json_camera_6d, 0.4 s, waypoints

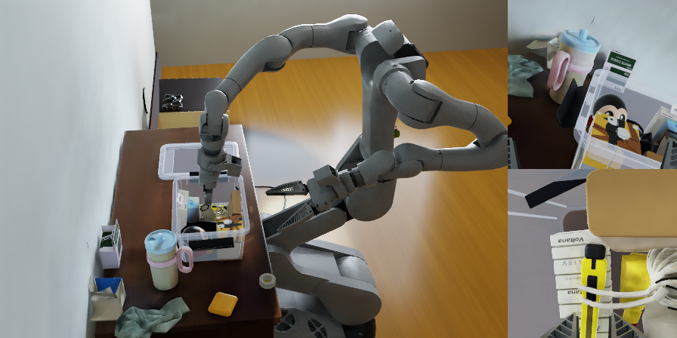R -152 114 1934, -12 72 68, 3 69 -73, 23. L 61 122 1689, -91 38 15, -24 -78 58, 119. Camera 1242, 0 -83 -56
{"right": {"position": [-0.152, 0.114, 1.934], "rotation": [0.993, 0.061, 0.104, 0.034, 0.687, -0.725], "gripper": 0.023}, "left": {"position": [0.061, 0.122, 1.689], "rotation": [-0.336, -0.492, -0.803, -0.236, -0.781, 0.578], "gripper": 0.119}}

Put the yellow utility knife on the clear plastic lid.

{"right": {"position": [-0.157, 0.107, 1.937], "rotation": [0.992, 0.071, 0.103, 0.030, 0.668, -0.743], "gripper": 0.027}, "left": {"position": [0.061, 0.122, 1.689], "rotation": [-0.336, -0.492, -0.803, -0.236, -0.781, 0.578], "gripper": 0.119}}
